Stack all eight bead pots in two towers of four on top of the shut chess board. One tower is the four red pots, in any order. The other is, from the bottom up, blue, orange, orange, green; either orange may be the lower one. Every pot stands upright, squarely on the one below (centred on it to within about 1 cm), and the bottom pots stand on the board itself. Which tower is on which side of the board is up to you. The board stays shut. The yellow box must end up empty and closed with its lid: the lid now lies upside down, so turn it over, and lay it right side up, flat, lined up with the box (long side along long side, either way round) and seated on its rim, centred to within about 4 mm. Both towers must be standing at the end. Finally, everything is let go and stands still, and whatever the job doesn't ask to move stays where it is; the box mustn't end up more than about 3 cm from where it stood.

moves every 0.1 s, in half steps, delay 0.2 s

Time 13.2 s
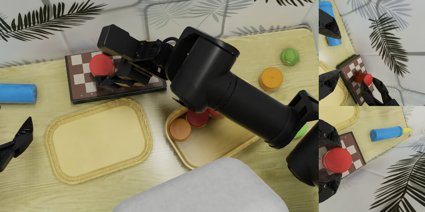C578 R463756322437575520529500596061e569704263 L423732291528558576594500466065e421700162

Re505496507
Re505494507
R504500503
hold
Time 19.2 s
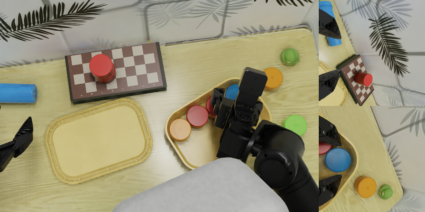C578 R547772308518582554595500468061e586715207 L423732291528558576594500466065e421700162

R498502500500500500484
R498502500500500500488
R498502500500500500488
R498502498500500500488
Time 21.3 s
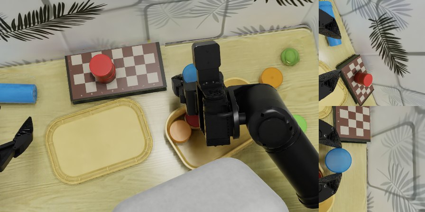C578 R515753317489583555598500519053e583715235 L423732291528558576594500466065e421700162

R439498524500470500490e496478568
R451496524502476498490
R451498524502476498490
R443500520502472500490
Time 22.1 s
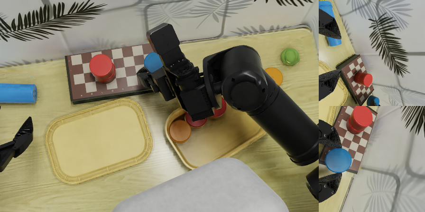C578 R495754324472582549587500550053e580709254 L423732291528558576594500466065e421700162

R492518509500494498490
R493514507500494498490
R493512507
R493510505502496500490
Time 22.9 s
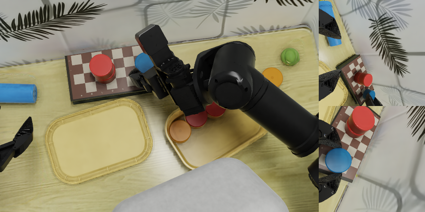C578 R490761325468583546582501557053e580706258 L423732291528558576594500466065e421700162

hold
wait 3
R500506502
R500516502
R502518500
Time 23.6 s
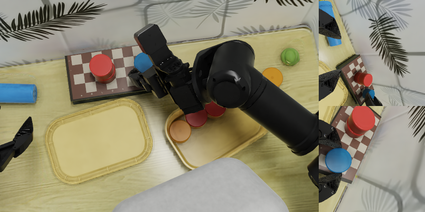C578 R489761325467582546582500557053e580706258 L423732291528558576594500466065e421700162

R504514499
R502508498500500498514
R504506499500500498514
R502504498500500500511
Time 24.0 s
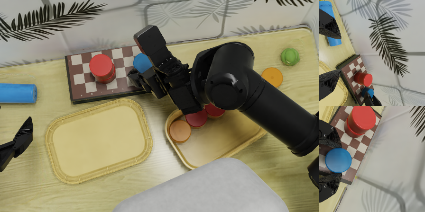C578 R489763326468582546582500557054e580706258 L423732291528558576594500466065e421700162

R502502500500500500505
hold
hold
hold
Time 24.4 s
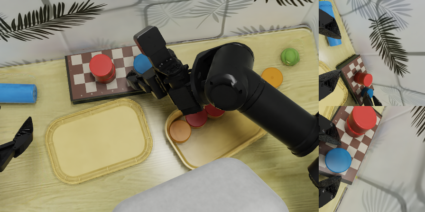C578 R490763326468582547582500557065e580706258 L423732291528558576594500466065e421700162

hold
R502482498
R500462498
R497446504
R495442507
R497464508
R497484506e504492509
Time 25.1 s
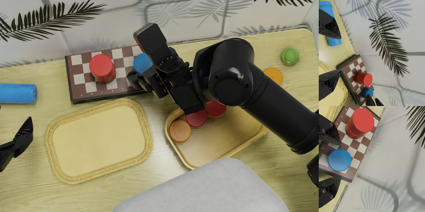C578 R490756325468583546582499557065e579705259 L423732291528558576594500466065e421700162

Re507494507
hold
hold
hold
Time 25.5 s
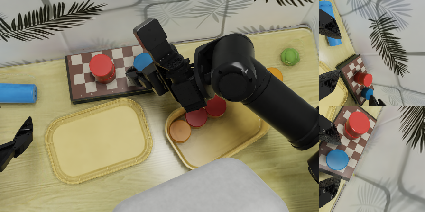C578 R490754325468583546582500557065e579705260 L423732291528558576594500466065e421700162

R503498505500506502500e501504494
R518498513501520506500e504514476
R544504524500538512500e511528451
R582512529499554514500e515538428
R625522527498568512500e521540408
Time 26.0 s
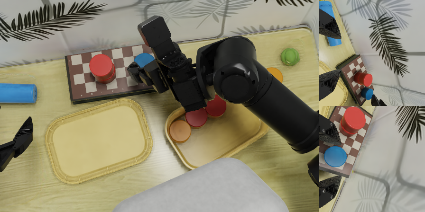C578 R494753329471581551589503545065e581707255 L423732291528558576594500466065e421700162

R665534511495578507500e523536394
R699544491493584503500e525530385
R717548466492582499500e525520383
R718546442491576492500e524510389
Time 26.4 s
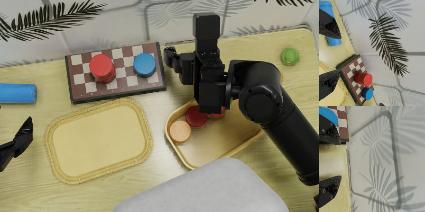C578 R526758333498580560599508492065e585713237 L423732291528558576594500466065e421700162

R698536430490568490500e521502404
R653526430491552492500e515498426
R596514452497532495500e511496451
R538506478498512498500e504498478
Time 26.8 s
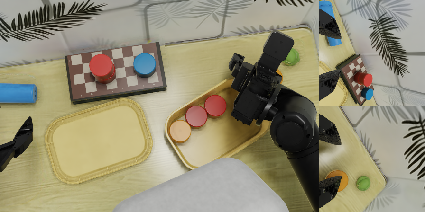C578 R565765322529583548585501447065e588715219 L423732291528558576594500466065e421700162

R507502495
hold
hold
hold
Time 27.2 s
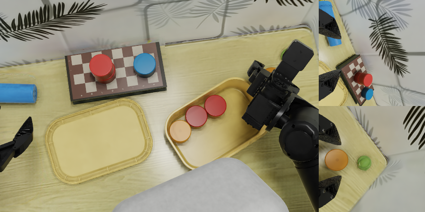C578 R570766319533582546582500442065e589715215 L423732291528558576594500466065e421700162

R498516500500500500507
R496532499500500500507
R496536497498500500505
R497534495
R498530498
R498528498
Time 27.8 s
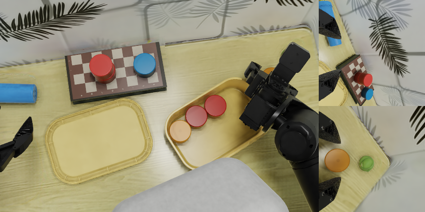C578 R570772319533582546582500442071e589715214 L423732291528558576594500466065e421700162

R499518496500500500469
R499508496500500500469
R498504498500500500475
R498502500500500500488
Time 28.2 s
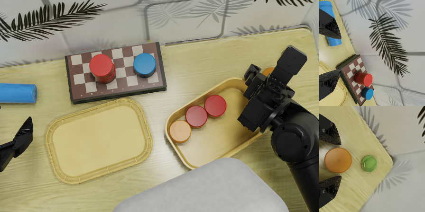C578 R570775319533582546582500442053e588715214 L423732291528558576594500466065e421700162

R498502500500500500488
R498502498500500502488
R498468498
R498432498
R503408507
R502406511502498498490
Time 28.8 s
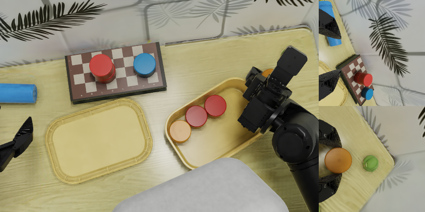C578 R569770317532583545582500442053e589715214 L423732291528558576594500466065e421700162

R476420512502484498490
R450434515504472499490
R437460513504466501490e471508515
R433476512504468503490
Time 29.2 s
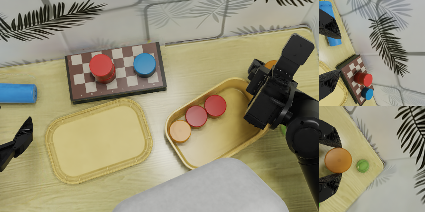C578 R564755319528583549588498453053e589715218 L423732291528558576594500466065e421700162

R431486512502464500490
R425488511500460500490
R429488512500462498490e524490547
R429488512502462498490e522488549
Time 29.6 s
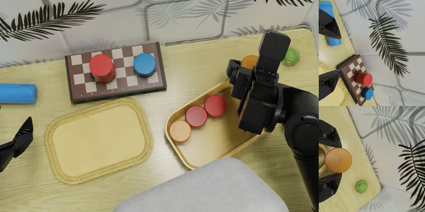C578 R549752320513583554597500477053e587716223 L423732291528558576594500466065e421700162

R429488512502462498490
R429488510502462500490
R429488512502462500490
R431488512500462498490
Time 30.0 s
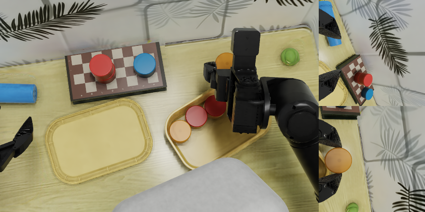C578 R533750322497583556600501504053e589714232 L423732291528558576594500466065e421700162

R429488512500462498490
R428486513502462500490
R429488512502462500490
R430488514502464498490
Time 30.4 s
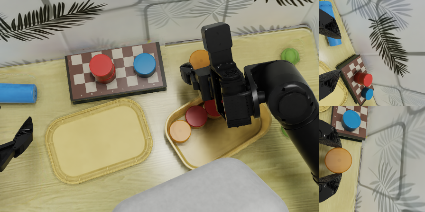C578 R518749323482583553595501532053e588711243 L423732291528558576594500466065e421700162

R430488514502464498490e503462574
R427486511502462500490e506454578
R437490513502464498490
R443490512502468498490
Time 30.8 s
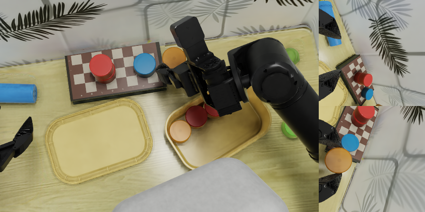C578 R503747324467583546583502556053e586706255 L423732291528558576594500466065e421700162

R457492511502476498490
R472504509502486498490e508468536
R481518505502490498490e515472527
R491522503503490496490
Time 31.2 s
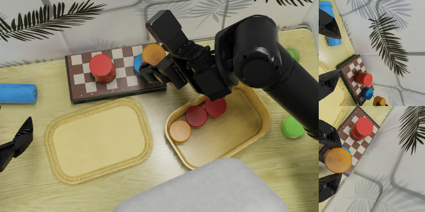C578 R493747325460582540572501570053e585700264 L423732291528558576594500466065e421700162

R491518503500494498490
R493512505500496500490
R491510504
R491508504502496500490
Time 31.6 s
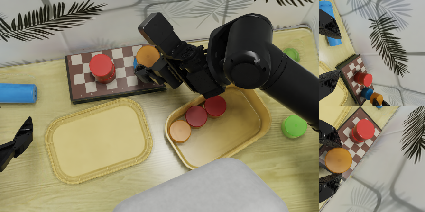C578 R491751325459583538568500573053e586697267 L423732291528558576594500466065e421700162

R491510503502494500490e506486511
R493510503e506486511
R501506504
hold
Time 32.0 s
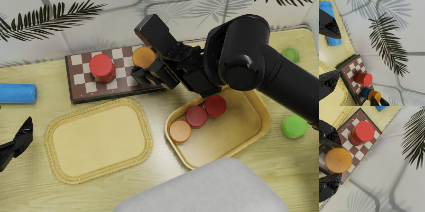C578 R489753325457582537566500575053e586696268 L423732291528558576594500466065e421700162

R501496504
R501496504
R501498504
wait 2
R500506500
R500516500
R500518498
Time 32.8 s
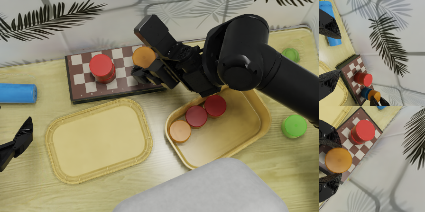C578 R489753326457582538566500575053e587695269 L423732291528558576594500466065e421700162

R503516496
R501508496498498500514
R501504496498498500514
R500502500500500500511
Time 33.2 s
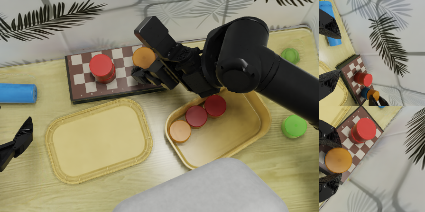C578 R489756325457582537565500576054e587695269 L423732291528558576594500466065e421700162

R500502500500500500505
hold
hold
hold
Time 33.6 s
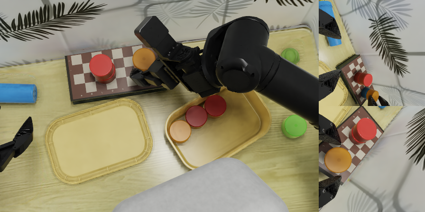C578 R489756326457582537565500576065e587695269 L423732291528558576594500466065e421700162

hold
R502478498
R502454498
R497436506
R494434509
R493458505
R495482505
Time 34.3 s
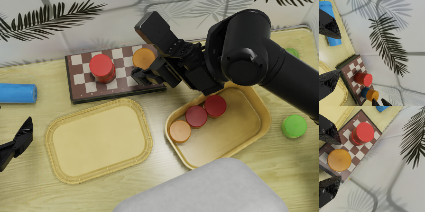C578 R490747325458583536565500576065e586694270 L423732291528558576594500466065e421700162

R498496502
R498496500
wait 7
R498500500e498502500
R496502501500500502500e499506496
R492504501501502506500e502512488
R488506500500502510500e503518482
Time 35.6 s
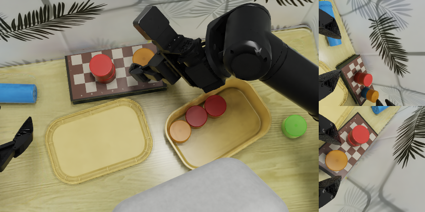C578 R489744326457582537565500576065e586694270 L423732291528558576594500466065e421700162

R484508497498500514500e504522476
R486506501499500516500e505524470
R484506501501500516500e504528464
R486506501501500518500e505532460
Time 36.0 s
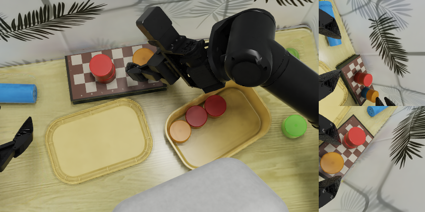C578 R486745326449578537565506576065e586698266 L423732291528558576594500466065e421700162

R489504502500500520500e506532454
R497504504503500519500e509534449
R504504503505500519500e508534443
R510504500505500517500e509532439
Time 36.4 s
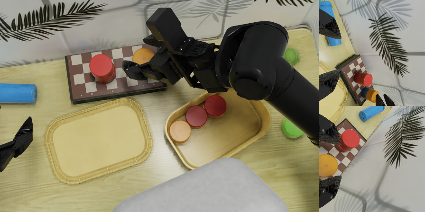C578 R484745328439570538563513576065e587704258 L423732291528558576594500466065e421700162

R521506498507498516500e512530435
R529506495508496514500e510526433
R540512491507496507500e510524431
R549512487507496505500e511520429
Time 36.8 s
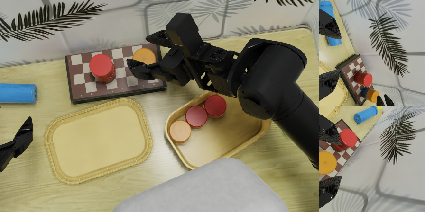C578 R487745328431560541560515579065e589709246 L423732291528558576594500466065e421700162

R554514481508494501500e511516427
R564524473507492497500e512512425
R567526467507492495500e511510427
R572530460504492491500e511504427
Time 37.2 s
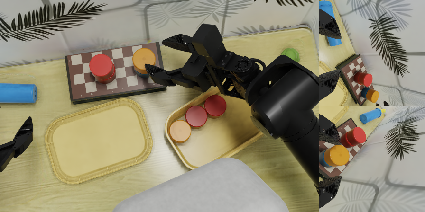C578 R497748325428557541555511583065e592713232 L423732291528558576594500466065e421700162

R573532454502490488500e510502433
R574532452501490486500e510498435
R576536449497490483500e509496439
R570532448497490483500e508494445
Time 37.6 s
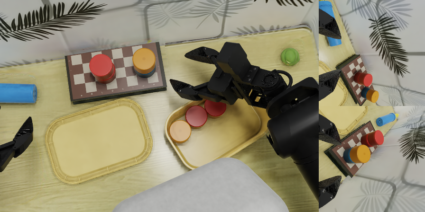C578 R512754317430562537549504587065e594713219 L423732291528558576594500466065e421700162

R566530449497492483500e509492449
R560528450495492485500e508492455
R553524455494494487500e507492463
R545518463496496489500e506492469
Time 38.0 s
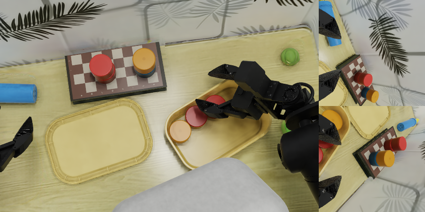C578 R526759307436570530543500590065e595712209 L423732291528558576594500466065e421700162

R532514471496496491500e504494476
R519508483497498493500e502496488
R507504493e501498494
R503502496
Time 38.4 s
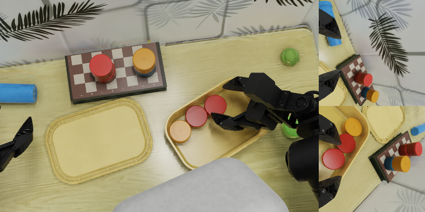C578 R533762301440575527541500591065e596711204 L423732291528558576594500466065e421700162

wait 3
R496522497500494500506
R494544497500490500506
R498548498498494500505
R498540498
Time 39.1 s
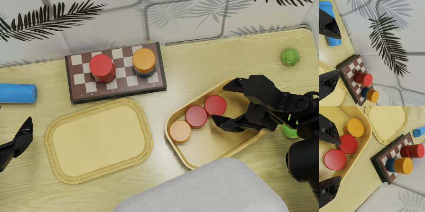C578 R532766301439575525538499593069e596711204 L423732291528558576594500466065e421700162

R498534500
R498534500
R498520500500500500469
R498508500500500500469
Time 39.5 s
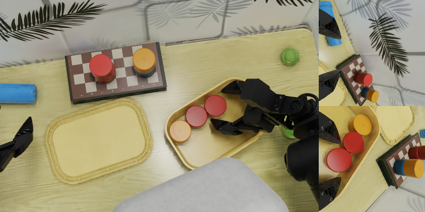C578 R533773301439575525537500593071e596711204 L423732291528558576594500466065e421700162

R496500499500500500475
R496500499500500500488
R498500500500500500488
R498500500500500502488
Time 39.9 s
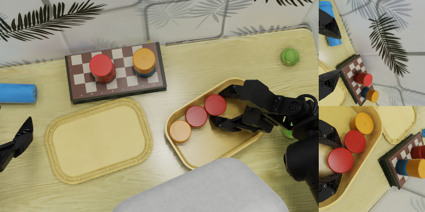C578 R532774301439575525537500593053e596711204 L423732291528558576594500466065e421700162

R498466498
R499430496
R498408500
R498408498
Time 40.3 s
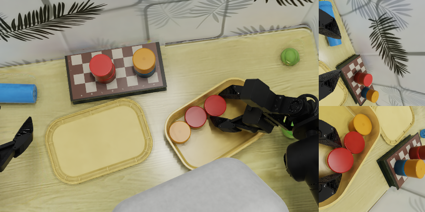C578 R532768300439575524538501593053e596711205 L423732291528558576594500466065e421700162

R472416509502496498490
R445420521504492499490
R425444523504488501490
R427466523502488500490
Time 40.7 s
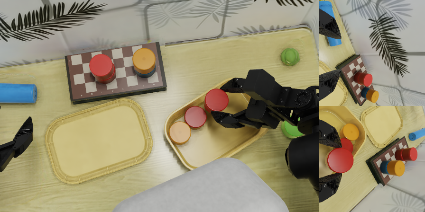C578 R527752301439576523536501593053e597712211 L423732291528558576594500466065e421700162

R429480522500488500490
R452486518502492502490
R450488517502492502490
R442488520500492500490
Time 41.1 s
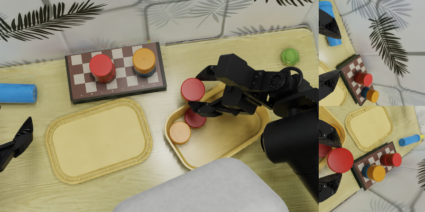C578 R515747305437575520530500596053e593713225 L423732291528558576594500466065e421700162

R429482522500490500490
R452486516500492500490
R452488516500492500490
R442488520500492500490
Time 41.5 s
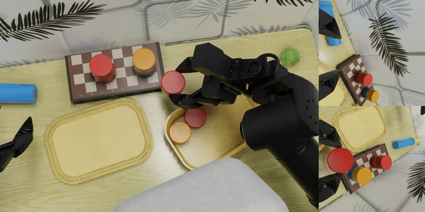C578 R503745309436575516524500597053e587714235 L423732291528558576594500466065e421700162

R427482521502490500490
R452486516500494500490
R454488516500494500490e478488545
R443488520500492500490e472484552
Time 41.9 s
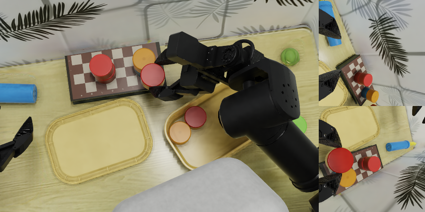C578 R492742312435575513519500598053e580713244 L423732291528558576594500466065e421700162

R431482524502490500490
R454486516500494500490
R454488516500492500490
R444488518500492500490
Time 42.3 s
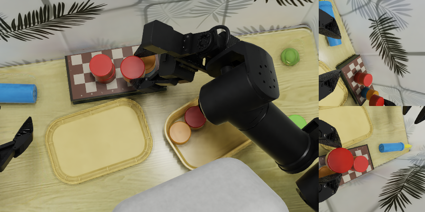C578 R481740316435575510514500599053e573710253 L423732291528558576594500466065e421700162

R438484519500490500490
R452488516500492500490e476474542
R467504512e491480529
R478516510502498498490
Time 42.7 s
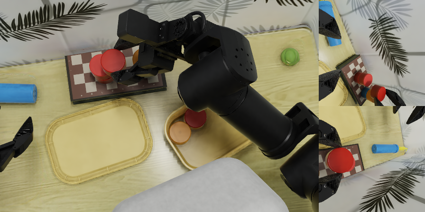C578 R471738319434575505509501600053e567707259 L423732291528558576594500466065e421700162

R481520507
R481516505500496500490
R487512504e501490514
R489510504e507488518
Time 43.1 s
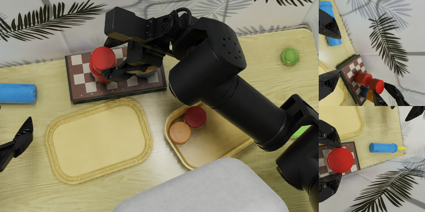C578 R466741321434575505507500600053e565705262 L423732291528558576594500466065e421700162

R493510507
R493510505
R489510502500498500490
R491506503
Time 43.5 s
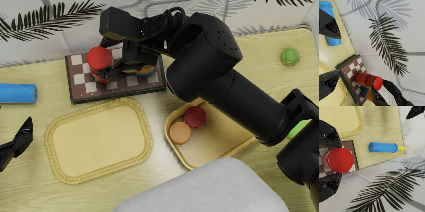C578 R465743321434575505507500600053e565704264 L423732291528558576594500466065e421700162

R498502502e508490512
Re510492512
R504500503
hold
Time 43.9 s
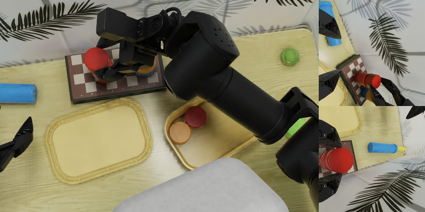C578 R463744322434575504506500600053e565703265 L423732291528558576594500466065e421700162

hold
hold
R503504496
R505510493
